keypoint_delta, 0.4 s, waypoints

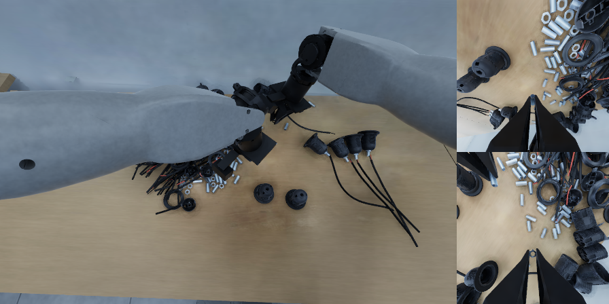R 132 506 338, -28 94 -19, -56 0 83, 12. L 62 495 225, 20 98 8, -71 9 70, 7. Base. Head 0 62. Camera 573, -1 91 42, 100 1 0

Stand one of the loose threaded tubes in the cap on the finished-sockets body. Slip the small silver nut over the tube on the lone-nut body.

R503485506493500511506500493 L501466504501502467495500481 B500500500 E500500
